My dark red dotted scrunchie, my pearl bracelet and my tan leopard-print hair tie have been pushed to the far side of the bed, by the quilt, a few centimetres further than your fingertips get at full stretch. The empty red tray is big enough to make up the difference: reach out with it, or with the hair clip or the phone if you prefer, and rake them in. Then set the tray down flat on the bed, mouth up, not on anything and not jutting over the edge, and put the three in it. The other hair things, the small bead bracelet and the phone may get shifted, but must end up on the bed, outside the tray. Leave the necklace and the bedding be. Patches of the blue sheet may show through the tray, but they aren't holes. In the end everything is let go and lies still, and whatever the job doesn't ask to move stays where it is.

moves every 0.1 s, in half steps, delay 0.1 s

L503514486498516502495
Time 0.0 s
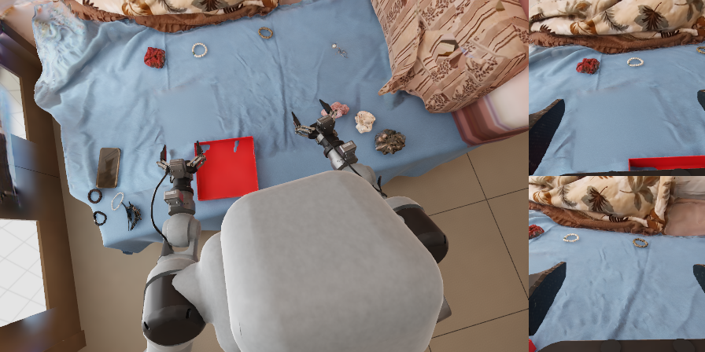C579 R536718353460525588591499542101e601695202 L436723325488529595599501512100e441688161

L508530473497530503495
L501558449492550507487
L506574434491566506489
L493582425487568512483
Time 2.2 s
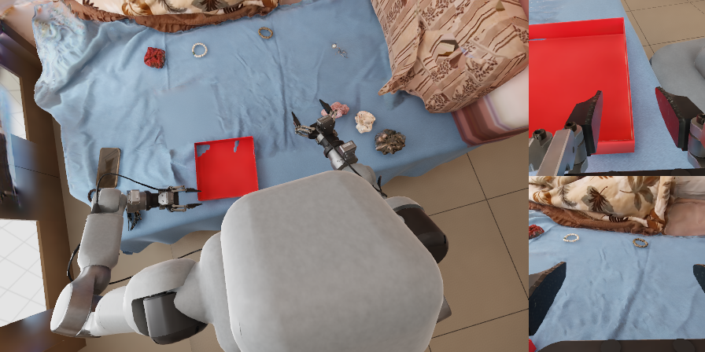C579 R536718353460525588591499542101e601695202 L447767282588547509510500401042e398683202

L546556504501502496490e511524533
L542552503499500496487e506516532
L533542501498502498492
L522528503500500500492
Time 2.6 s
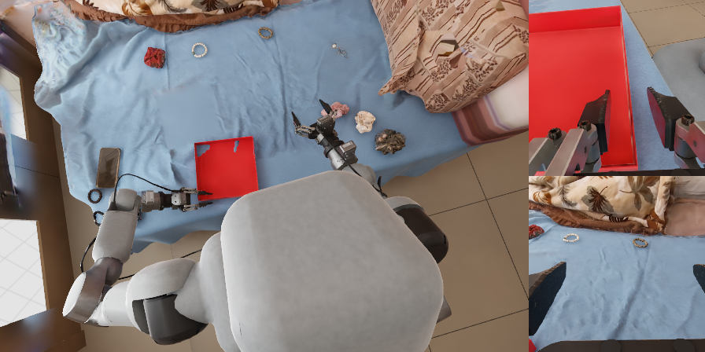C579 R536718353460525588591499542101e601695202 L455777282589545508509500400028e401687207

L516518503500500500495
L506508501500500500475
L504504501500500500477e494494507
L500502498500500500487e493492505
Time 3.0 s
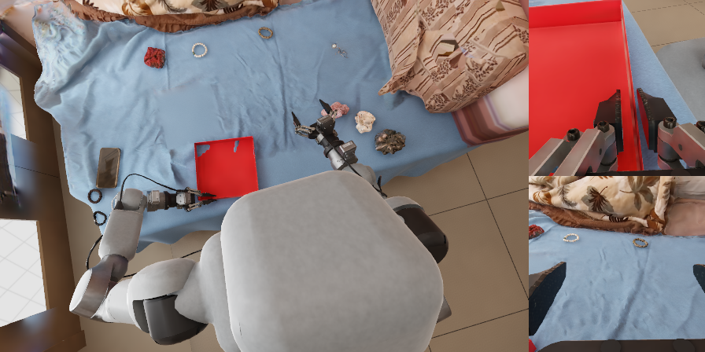C579 R536718353460525588591499542101e601695202 L458780283589544508509500400007e402690208

hold
hold
hold
L498478502
L497456503
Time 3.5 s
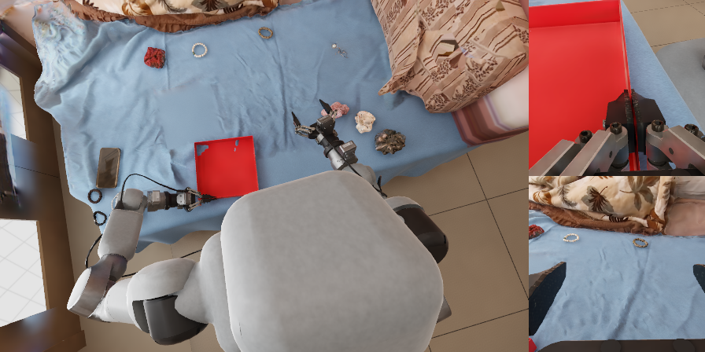C579 R536718353460525588591499542101e601695202 L457779282589544507509500400002e401688208

L500438508
L504436509
L505460505
L505484505e487486501
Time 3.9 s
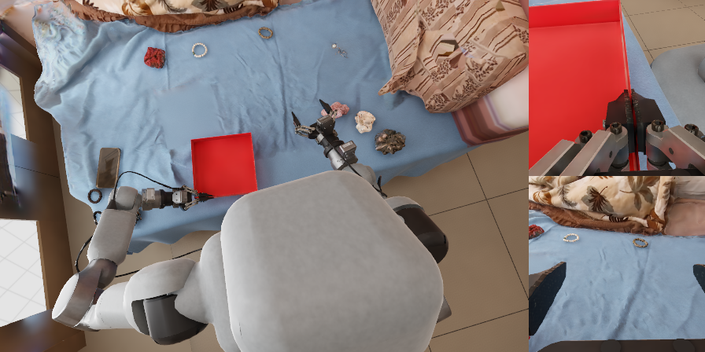C579 R536718353460525588591499542101e601695202 L456770283589545507509499400002e397683206

L505496503e493492505
L503496503
L503494505
L503494505
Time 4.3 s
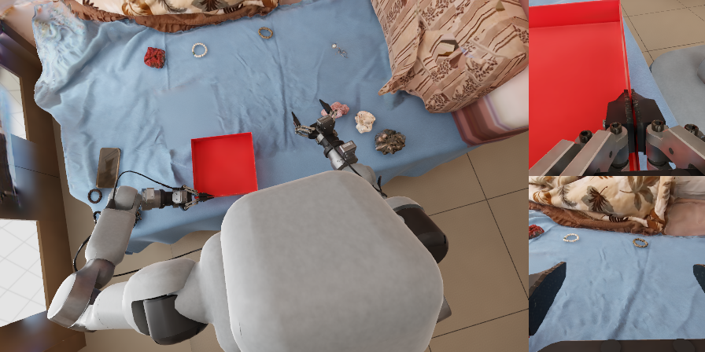C579 R536718353460525588591499542101e601695202 L457769283589545507508499400002e396681206

L502496502
hold
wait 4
L487490522509498508499
L477480542517498514499
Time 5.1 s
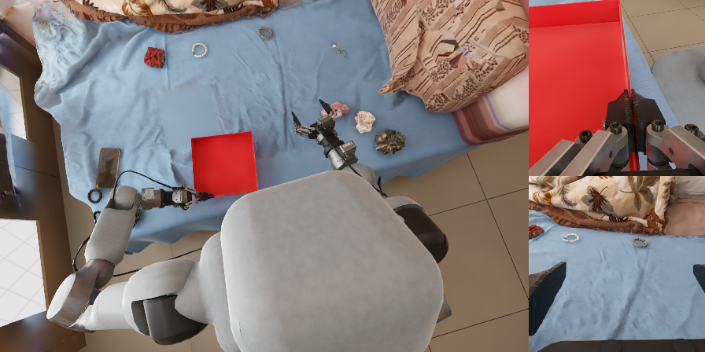C579 R536718353460525588591499542101e601695202 L457768284589545508509501400002e395680205

L455460576531496525499
L444448601542496533499
L440436612547496537499
L444436609548496535499
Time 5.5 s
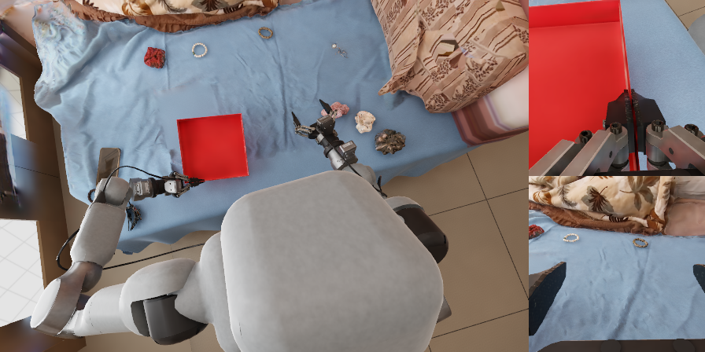C579 R536718353460525588591499542101e601695202 L445760303576560526508531405002e391674204

L442438608546496534499
L441440606544496536499
L440444610543496538499
L438444611543498540499e506514509
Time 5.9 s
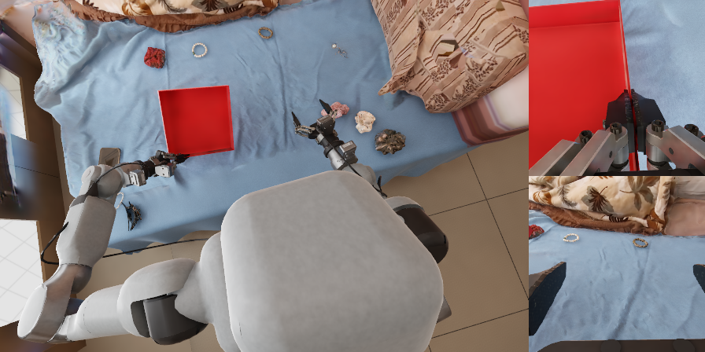C579 R536718353460525588591499542101e601695202 L434751322560566545500557418002e390670203

L435448613538498541499
L435452615536500542499
L430456616535502546499
L429462616530500549499
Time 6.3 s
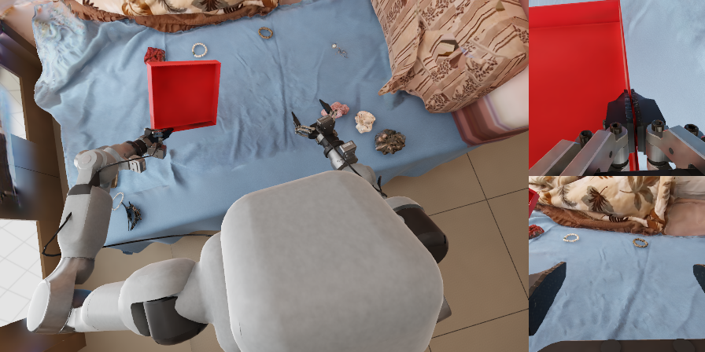C579 R536718353460525588591499542101e601695202 L418741347536567565474574438002e391675209

L425472613526500552499
L427474613523502554499
L423480614521502557499
L421484614518502559499
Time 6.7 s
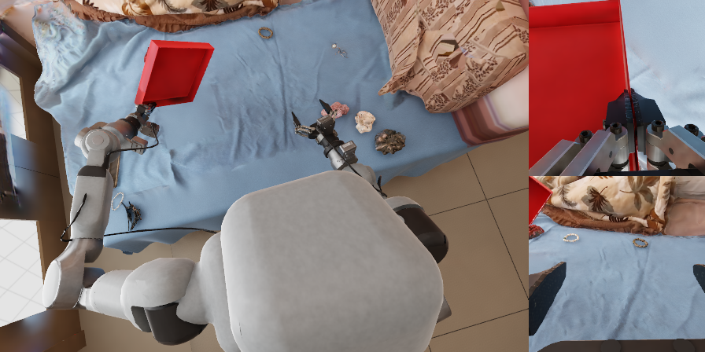C579 R536718353460525588591499542101e601695202 L404738366513565575447568449002e393680220

L421486614516502559499
L417490611514502560499
L417492611513502562499
L417494611515500563499
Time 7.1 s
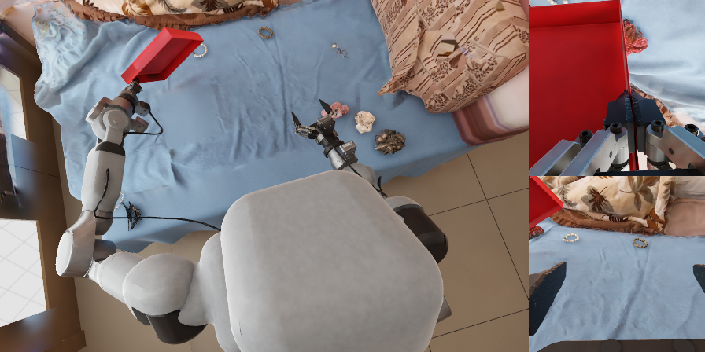C579 R536718353460525588591499542101e601695202 L385735392484554583418539458002e398682240

L415494611513500562499
L414498607511500562499
L427496585510500549499
L442500559507498536499
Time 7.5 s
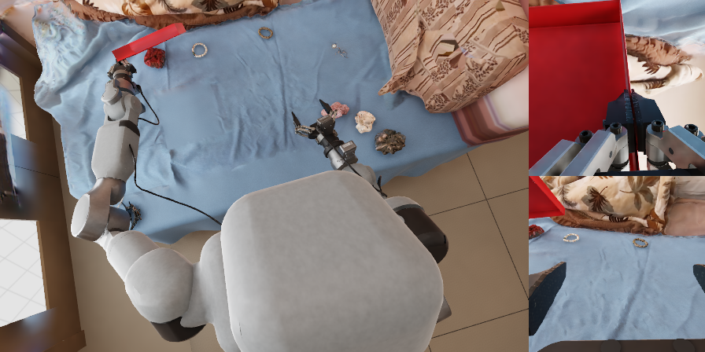C579 R536718353460525588591499542101e601695202 L373733411468537587408509462002e403681256

L464502527502498519499
L482502506
L492498500
L496496501
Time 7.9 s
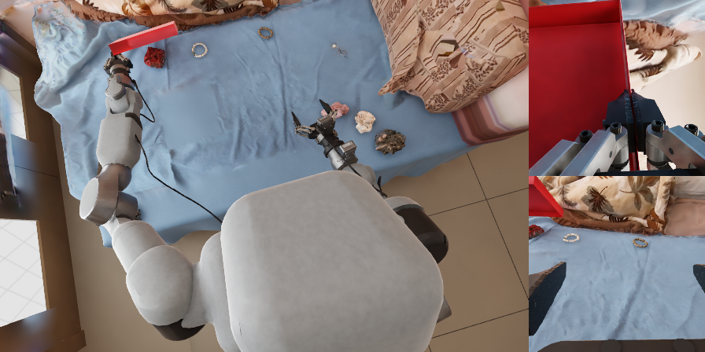C579 R536718353460525588591499542101e601695202 L367734416464531588408499462002e408680265

L498496502
L498496502
hold
hold
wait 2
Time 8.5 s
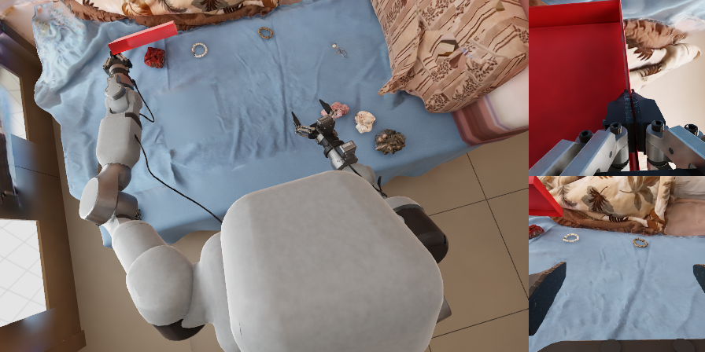C579 R536718353460525588591499542101e601695202 L367733417463531588408499462002e408680265

hold
L500512500
L500524500
L504544501497500497499
L503556503
L506552491
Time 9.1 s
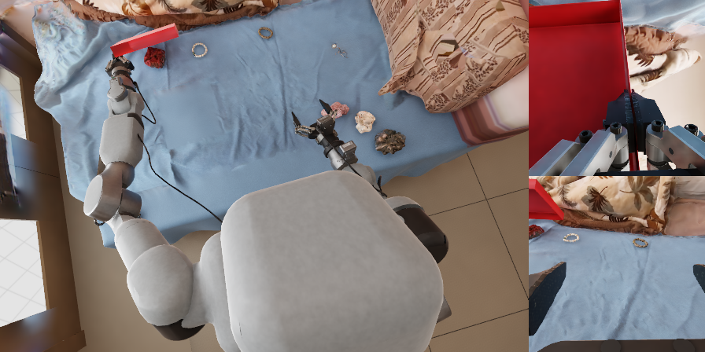C579 R536718353460525588591499542101e601695202 L367739417464532588408500462002e410681266

L508548479496500499499
L522532443
L535516413
L548510398
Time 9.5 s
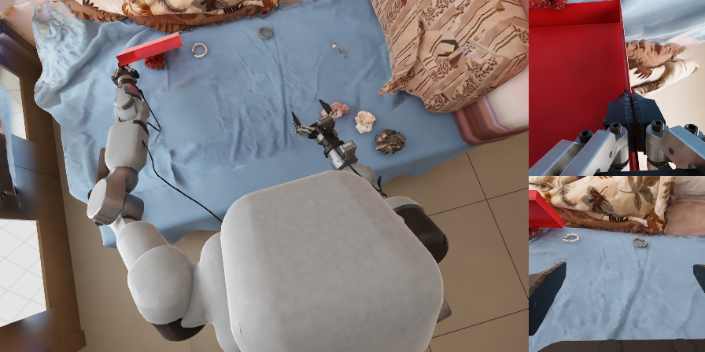C579 R536718353460525588591499542101e601695202 L369745410463533587408499461002e409683262

L560508402
L561504405
L555500403
L554502401
